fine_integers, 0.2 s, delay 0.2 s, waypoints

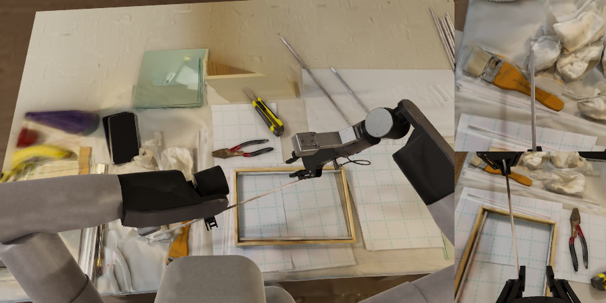R 380 -184 163, 1 61 -79, 99 13 11, 28. L 289 36 97, 10 3 -99, 95 30 11, 5. Camera 8 -13 1038, 44 -1 -90, -5 -100 -1
37953,-18357,16303,-17024,-20079,-6945,2812,28917,3569,9706,18181,24734,1273,472

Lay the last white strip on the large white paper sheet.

35114,-16335,15963,-15843,-20875,-6626,2772,28910,3517,9707,18263,24637,1381,0
